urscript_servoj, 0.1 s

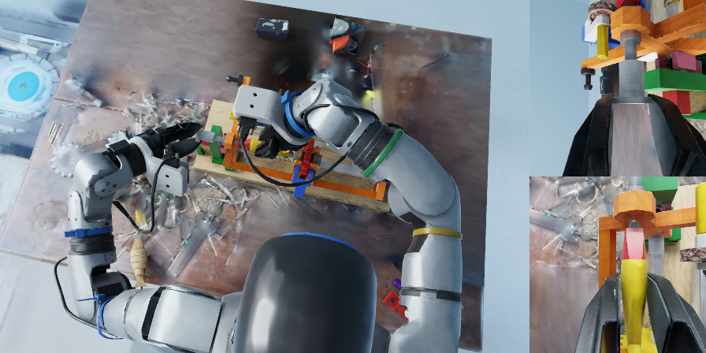R joints -105 -15 65 31 53 62 55, 280 100 130, -13 50 -86, 98 -4 -17, 17. L joints -3 51 28 -2 4 -39 -63, 283 206 130, 66 -65 -38, -48 2 -88, 24. Camera -1 41 859, 31 6 -95, 19 -98 0
servoj([-1.8279, -0.2696, 1.1270, 0.5442, 0.9337, 1.0759, 0.9593]) # right
rq_move(203) # right
servoj([-0.0605, 0.8982, 0.4897, -0.0342, 0.0689, -0.6783, -1.1042]) # left
rq_move(181) # left

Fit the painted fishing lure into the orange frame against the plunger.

servoj([-1.8326, -0.2813, 1.1315, 0.5313, 0.9318, 1.0788, 0.9605]) # right
rq_move(254) # right
servoj([-0.0557, 0.9015, 0.4971, -0.0427, 0.0740, -0.6566, -1.1047]) # left
rq_move(223) # left
